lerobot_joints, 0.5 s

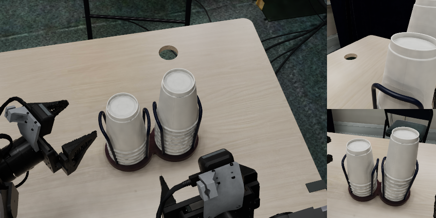R joints 91 82 65 -44 72 59, 156 -13 255, 95 16 -28, 17 -99 1, 94. L joints -1 94 27 59 58 7, 347 162 158, 51 -86 -7, -86 -51 1, 94. Camera -94 82 819, 55 -11 -83, -19 -98 0
{"right_j1.pos": 90.7, "right_j2.pos": 81.9, "right_j3.pos": 65.3, "right_j4.pos": -44.4, "right_j5.pos": 71.5, "right_j6.pos": 59.2, "right_grip.pos": 100, "left_j1.pos": -0.5, "left_j2.pos": 93.5, "left_j3.pos": 26.7, "left_j4.pos": 58.8, "left_j5.pos": 57.8, "left_j6.pos": 6.8, "left_grip.pos": 100}

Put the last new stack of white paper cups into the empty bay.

{"right_j1.pos": 90.7, "right_j2.pos": 81.9, "right_j3.pos": 65.3, "right_j4.pos": -44.4, "right_j5.pos": 71.5, "right_j6.pos": 59.2, "right_grip.pos": 100, "left_j1.pos": -0.1, "left_j2.pos": 92.8, "left_j3.pos": 26.0, "left_j4.pos": 58.1, "left_j5.pos": 56.7, "left_j6.pos": 7.1, "left_grip.pos": 100}
